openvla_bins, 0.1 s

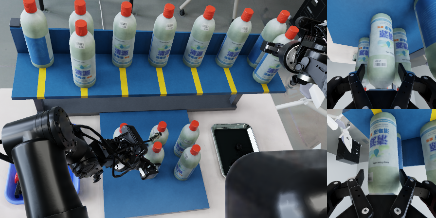R 338 -168 849, 10 -30 95, -95 -31 1, 73. L -37 147 923, 50 11 86, -52 -75 40, 72. Camera 994, 17 -55 -82

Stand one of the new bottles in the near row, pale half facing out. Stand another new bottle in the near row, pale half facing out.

128 128 128 128 128 128 212 130 129 132 128 128 128 212
